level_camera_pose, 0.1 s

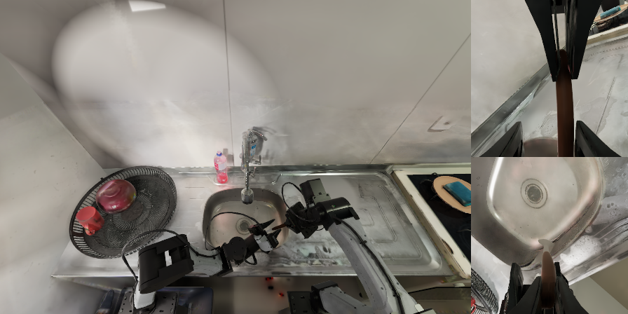R 170 690 281, -36 91 22, 53 39 -75, 11. L 125 726 285, 82 -3 57, 52 43 -73, 39. Camera 1013, -3 75 66, 100 3 0
R543673320464591522553539425011 L531681321582497557552543427039

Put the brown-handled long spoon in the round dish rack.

R543673320464591522553539425000 L533686322583501556550544426040
